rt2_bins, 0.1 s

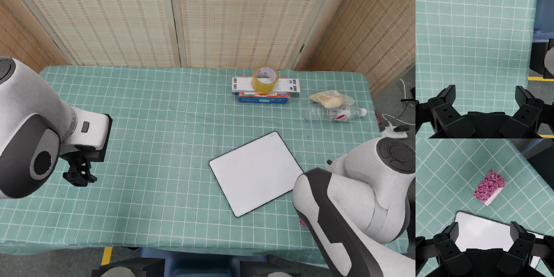R 296 -336 159, 1 0 -100, -70 72 -1, 74. L 327 253 300, -2 1 -100, -100 1 2, 85. Camera 153 -25 863, 39 1 -92, 3 -100 0

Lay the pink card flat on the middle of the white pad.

0 126 125 115 128 127 103 33 128 128 128 128 128 128 0
